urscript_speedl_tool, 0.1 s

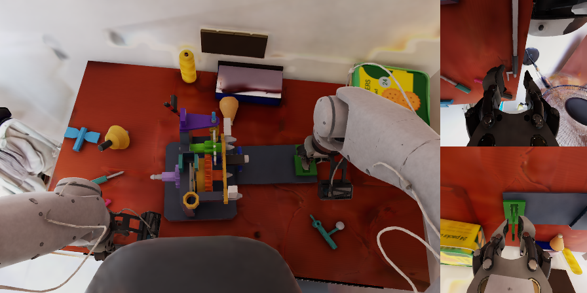R 227 779 273, 0 100 0, -100 0 -4, 20. L -246 800 74, 0 99 -11, -3 -11 -99, 36. Camera 852, 0 93 37, 100 0 0

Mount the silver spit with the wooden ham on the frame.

speedl(in_tool([-0.042, 0.008, -0.118, -0.03, -0.20, 0.16]), a=5) # right
rq_move(211) # right
speedl(in_tool([0.000, 0.000, 0.000, 0.00, 0.00, 0.00]), a=5) # left
rq_move(177) # left
